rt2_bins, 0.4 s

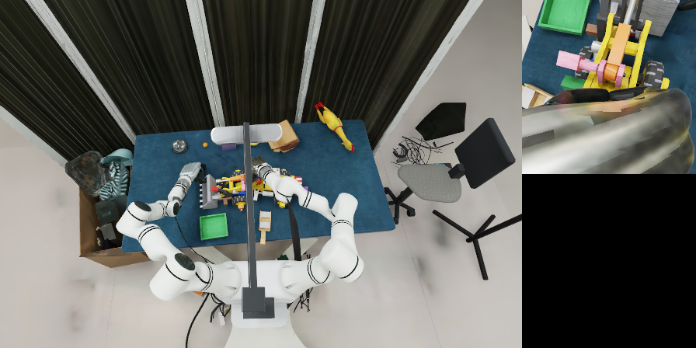R 450 29 136, -23 46 -86, 95 30 -9, 0, tips -3 96 109, -19 100 141, -18 82 83, -33 77 73, -53 77 67. L 509 227 47, 3 -59 -81, 100 5 0, 18, tips -5 96 133, 14 112 158, 19 77 104, 39 77 99, 54 76 80. Camera -154 7 1356, 45 -3 -89, -6 -100 0

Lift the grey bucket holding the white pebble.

0 128 128 128 127 128 129 255 128 128 128 128 128 128 128 128 128 128 128 128 128 128 128 128 124 122 128 128 128 190 128 128 128 128 128 128 128 128 128 128 128 128 128 128 128
